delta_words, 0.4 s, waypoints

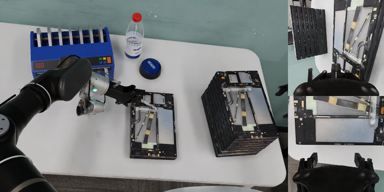R 539 732 463, -21 98 3, -13 -6 99, 70. L 92 816 494, 82 56 6, -56 83 -4, 1. Camera 932, 11 84 53, 99 -13 0

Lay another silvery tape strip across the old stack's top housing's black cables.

R right 0 L right 7 down 2 away 8 cw 5 tipleft 1 close 1
